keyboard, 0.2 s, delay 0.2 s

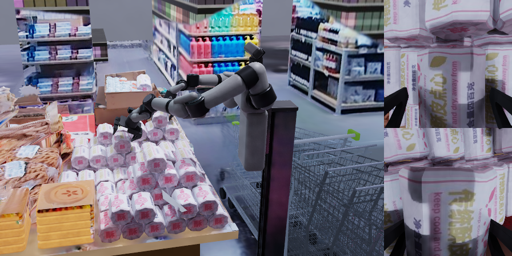R -154 690 2053, -41 88 -24, -90 -44 -5, 81. L -324 734 1899, -48 81 33, 88 44 20, 90. Camera 928, 0 34 94, 100 0 0

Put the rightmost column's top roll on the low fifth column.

R> x10 L> d23 r30 s33
